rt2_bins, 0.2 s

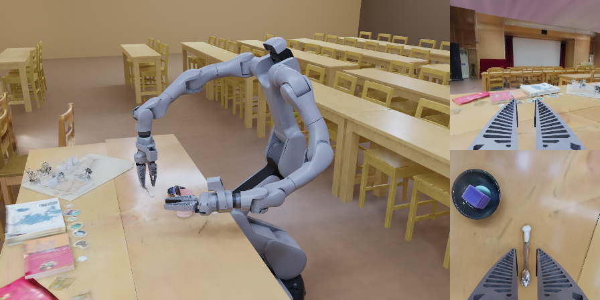R 447 -48 44, 0 0 -100, 97 25 0, 38. L 426 378 149, 95 -29 -4, -29 -96 0, 35. Base. Camera 657 1777 872, -29 -89 -34, -95 31 0

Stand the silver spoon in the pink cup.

0 128 127 124 128 128 127 174 128 128 128 128 128 128 176 128 128 128
